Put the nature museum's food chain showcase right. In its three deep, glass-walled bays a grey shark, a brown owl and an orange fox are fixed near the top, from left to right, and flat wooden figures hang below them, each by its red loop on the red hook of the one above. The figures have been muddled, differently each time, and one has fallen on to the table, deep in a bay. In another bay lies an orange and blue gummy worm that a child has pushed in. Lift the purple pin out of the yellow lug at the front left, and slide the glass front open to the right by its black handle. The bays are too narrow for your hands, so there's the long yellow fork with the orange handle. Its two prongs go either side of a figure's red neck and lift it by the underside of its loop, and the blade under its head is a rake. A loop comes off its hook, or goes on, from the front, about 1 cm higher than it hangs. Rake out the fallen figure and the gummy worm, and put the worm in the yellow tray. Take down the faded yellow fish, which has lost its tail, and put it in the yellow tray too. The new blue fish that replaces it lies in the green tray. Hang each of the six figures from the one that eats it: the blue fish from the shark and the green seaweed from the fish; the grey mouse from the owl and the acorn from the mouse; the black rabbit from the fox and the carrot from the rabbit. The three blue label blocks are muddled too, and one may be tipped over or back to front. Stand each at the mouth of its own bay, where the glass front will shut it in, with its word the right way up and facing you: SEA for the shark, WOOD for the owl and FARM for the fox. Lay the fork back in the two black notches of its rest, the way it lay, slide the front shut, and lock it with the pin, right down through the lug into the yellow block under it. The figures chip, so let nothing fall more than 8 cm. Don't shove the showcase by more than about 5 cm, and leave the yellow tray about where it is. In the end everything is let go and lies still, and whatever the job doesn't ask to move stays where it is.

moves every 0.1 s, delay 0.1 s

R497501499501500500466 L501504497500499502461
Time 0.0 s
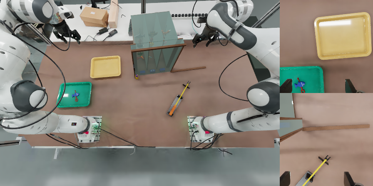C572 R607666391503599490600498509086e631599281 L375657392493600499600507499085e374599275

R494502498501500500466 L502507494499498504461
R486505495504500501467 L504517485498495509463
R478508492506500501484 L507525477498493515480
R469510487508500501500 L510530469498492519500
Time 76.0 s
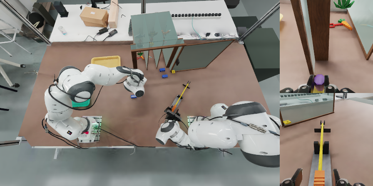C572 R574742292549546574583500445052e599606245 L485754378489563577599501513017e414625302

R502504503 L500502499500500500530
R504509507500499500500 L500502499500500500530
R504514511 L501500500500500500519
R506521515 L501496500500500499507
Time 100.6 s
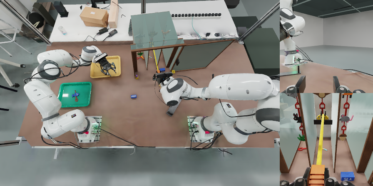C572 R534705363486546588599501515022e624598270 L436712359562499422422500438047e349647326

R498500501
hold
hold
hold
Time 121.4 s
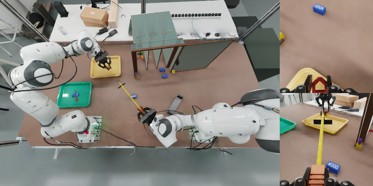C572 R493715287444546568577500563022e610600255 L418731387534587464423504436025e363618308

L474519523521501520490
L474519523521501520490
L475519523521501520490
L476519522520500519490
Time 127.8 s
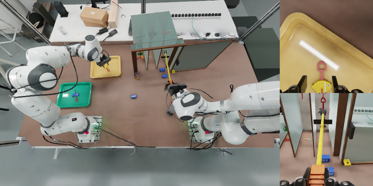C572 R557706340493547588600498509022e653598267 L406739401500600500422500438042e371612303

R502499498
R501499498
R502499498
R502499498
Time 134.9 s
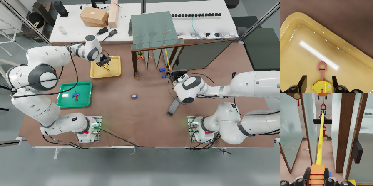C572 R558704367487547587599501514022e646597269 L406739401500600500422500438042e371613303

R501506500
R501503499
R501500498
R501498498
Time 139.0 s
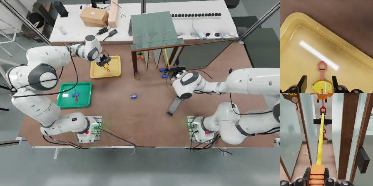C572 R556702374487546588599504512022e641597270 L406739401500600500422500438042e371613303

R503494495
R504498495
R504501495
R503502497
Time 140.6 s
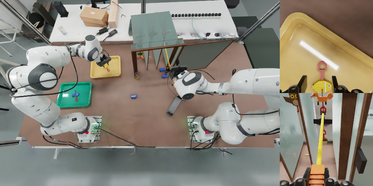C572 R557700372486546588599505513022e645597270 L406739401500600500422500438042e371613303

hold
hold
hold
hold
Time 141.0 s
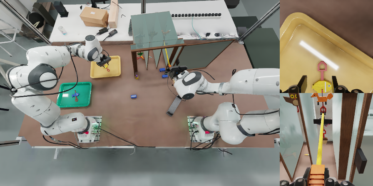C572 R557700372486546588599505513022e645597270 L406739401500600500422500438042e371613303

hold
hold
hold
hold
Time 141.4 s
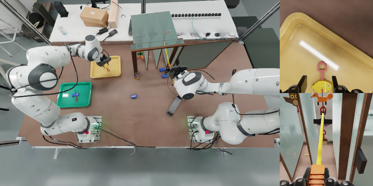C572 R557700372486546588599505513022e645597270 L406739401500600500422500438042e371613303

hold
hold
hold
hold
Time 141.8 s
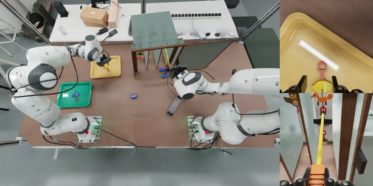C572 R557700373486546588599505513022e645597270 L406739401500600500422500438042e371613303

hold
hold
hold
hold
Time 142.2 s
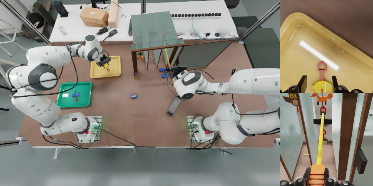C572 R557700373486546588599505513022e645597270 L406739401500600500422500438042e371613303

hold
hold
hold
hold
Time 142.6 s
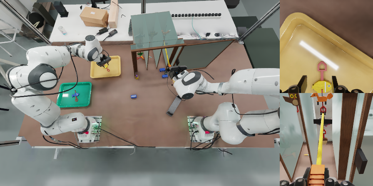C572 R557700373486546588599505513022e645597270 L406739401500600500422500438042e371613303

hold
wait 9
L498500499500499500504
L497500497500498500500
L494500493500494501500
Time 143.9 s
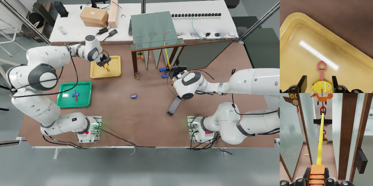C572 R557700373486546588599505513022e644597270 L406739401500600500422500438044e371612303

L491500489500490501500
L487499484499485502500
L484499480499482502500
L481498476498478503500
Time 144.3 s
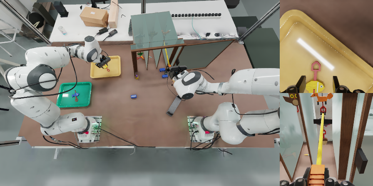C572 R557700372486546588599505513022e644597270 L402740398498600499429498429046e371611301

L479498472498476503500
L479498470498474502500
L480497468498473502500
L481497467497473502500
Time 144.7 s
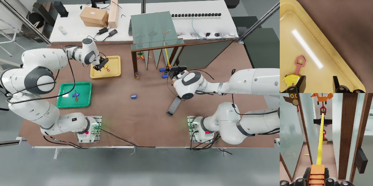C572 R557700372486546588599505513022e644597270 L394740390493600497452494413046e372608296

L481497467497472501500
R501500498 L482497467497472501500
R502499496 L482497466497472501500
R503499492499500502490 L482497466496473501500
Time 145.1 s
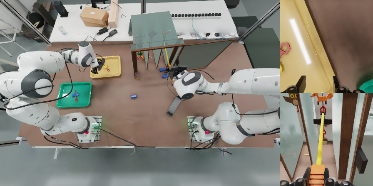C572 R557700372486546588599505513022e645597270 L386740381491599493479492403046e372605291

R504498489499500503490 L482496466496473501500
R506497485498500504490 L482496466496473501500
R507496481498499504490 L482496467497472501500
R509494476499499503490 L482496467497472501500
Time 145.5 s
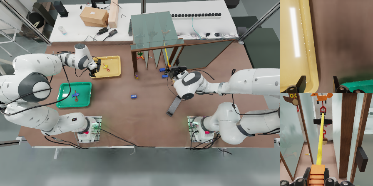C572 R557701372486547587599507512022e645597270 L380740373490599489503490401046e373603286

R510493472 L482497467497472501500
R513492465500500498490 L482496467496472501500
R517492461501500494490 L481496467496472501500
R519491457502500492490 L481496468497472501500
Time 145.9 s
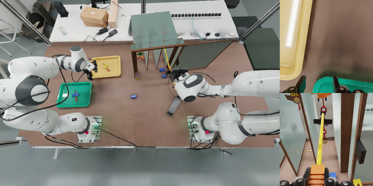C572 R557701365485548586599509512022e650598268 L373740364490598485532489406046e373601281

R520491457503500491490 L481496468497472501500
R519491456503500493490 L481496468497473501500
R517492455502501494490 L481496468497473501500
R515492454502501496490e534509483 L481496469497472501500
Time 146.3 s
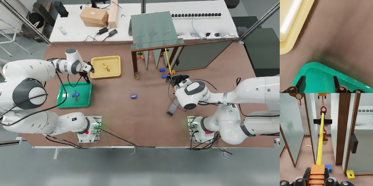C572 R559700353488549586599503511022e657599265 L365740355491598480557489419046e373599277

R513492454502501497490e532510484 L481496469498472501500
R513492455503500497490 L482496469498472501500
R513493456503500497490 L482496469498472501500
R514493456503501497490 L482495470497472500500
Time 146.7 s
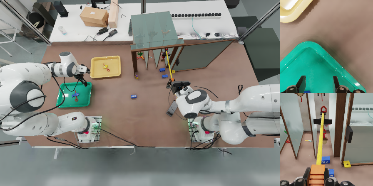C572 R560700340491549586600502510022e661600262 L358740346493597477578490438046e372598272

R514493456503501498490 L482495470498472500500
R503492457503499498490 L483495472498473500500
R493493459503498498490 L484495472498474501500
R493493471503498499490 L490495479498480500500
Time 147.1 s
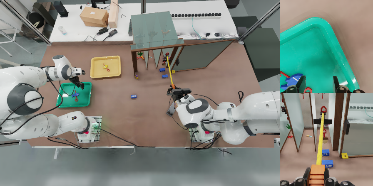C572 R559700327491550586600501509022e664601261 L351740338497596473592492462046e372597268

R487494473503498499490 L490495480498480500500
R482495474503499499490 L489495480499479500500
R483495479503500499490 L492495483499482499500
R478496477504500499490 L490495481499481499500
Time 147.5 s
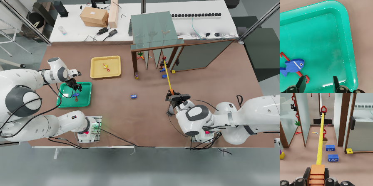C572 R554699315487550585599502514022e662600262 L345740331500596472599495484046e372597265

R474499475504500498490 L488495479499478500500
R478500480504500498490 L491495483499482500500
R477501483504500498490 L489495480499480500500
R477501486504501498490 L487495478499478500500
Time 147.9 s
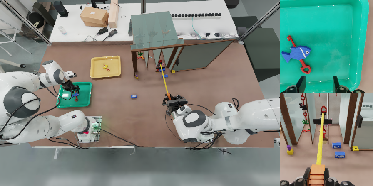C572 R547699308485550585599502516022e655598262 L341740325503596471600498503046e371596262

R480500495504501498490 L484495475499475500500
R482499502504501498490 L482496474499473500500
R488499515504502498490 L486505478499477500500
R491499524503502498490 L491515483499482500500
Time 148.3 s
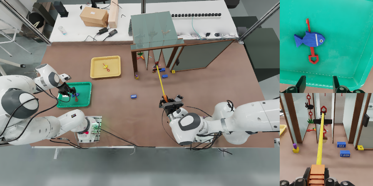C572 R541699306484550585599502517022e649597261 L335741318507595471597500525046e371596260

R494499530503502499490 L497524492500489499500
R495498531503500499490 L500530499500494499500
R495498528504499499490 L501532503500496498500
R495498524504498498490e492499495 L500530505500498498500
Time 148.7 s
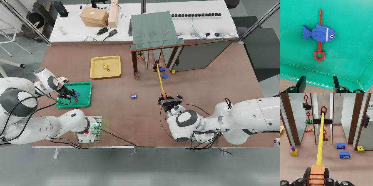C572 R540699311487550585599502514022e646596261 L334745314509596472594502535046e370596261

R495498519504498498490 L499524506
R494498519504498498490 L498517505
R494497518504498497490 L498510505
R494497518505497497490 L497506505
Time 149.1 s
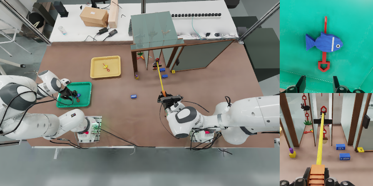C572 R540700315487551585599503513022e646596261 L334752313510595472593501536046e367597266

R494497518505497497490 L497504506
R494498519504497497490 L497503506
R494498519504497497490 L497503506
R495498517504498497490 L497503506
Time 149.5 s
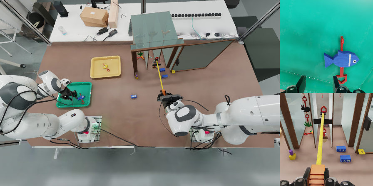C572 R539699318487550586599503514022e645596261 L334752314510595472593501536046e366597267

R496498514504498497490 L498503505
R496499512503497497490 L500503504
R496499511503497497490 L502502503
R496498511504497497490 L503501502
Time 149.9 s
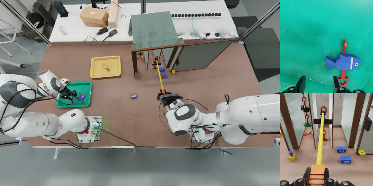C572 R539699319487550586599503513022e645596261 L333752314511595472593501537046e365598268

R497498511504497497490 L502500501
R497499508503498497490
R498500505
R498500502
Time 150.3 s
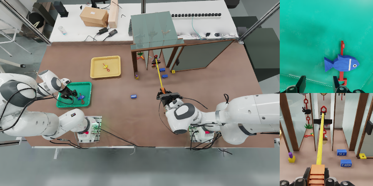C572 R539699321486548587599500515022e644596261 L334753315511595472593500537046e365598269

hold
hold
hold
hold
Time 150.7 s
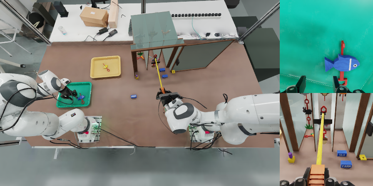C572 R538699321486548587599499516022e643596261 L333753315511595472593500537046e365598269

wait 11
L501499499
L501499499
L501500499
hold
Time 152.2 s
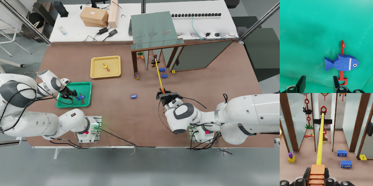C572 R538699321486548587599499516022e643596260 L334753315511595472593500537046e365598269

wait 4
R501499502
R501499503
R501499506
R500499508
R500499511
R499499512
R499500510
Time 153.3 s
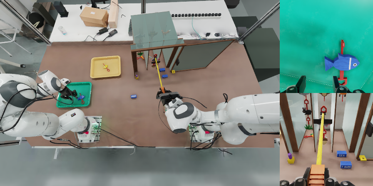C572 R538699323486547587599500516022e643596260 L334753315511595472593500537046e365598269

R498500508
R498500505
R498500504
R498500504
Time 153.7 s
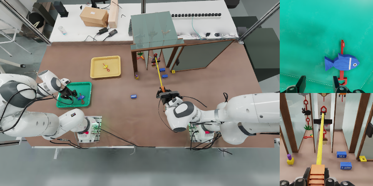C572 R538699324486547587599500516022e643596261 L334753315511595472593500537046e365598269

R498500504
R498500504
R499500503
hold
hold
